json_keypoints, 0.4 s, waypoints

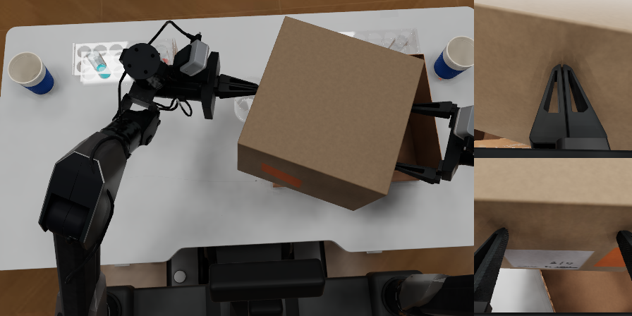R 271 -255 297, 34 85 -41, 93 -37 1, 95. L 370 -8 289, -16 -99 3, -98 17 9, 0. Camera 81 32 958, 25 -1 -97, -5 -100 0
{"right": {"points": [230.2, -356.9, 346.1, 217.6, -234.0, 296.7, 324.2, -276.0, 298.0]}, "left": {"points": [389.4, 110.6, 285.4, 359.8, -6.0, 290.2, 379.5, -9.4, 288.5]}}

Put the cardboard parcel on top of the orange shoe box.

{"right": {"points": [229.5, -362.1, 345.3, 217.5, -239.6, 294.9, 323.8, -282.5, 295.8]}, "left": {"points": [393.7, 118.4, 283.5, 364.2, 1.8, 288.2, 383.9, -1.6, 286.5]}}
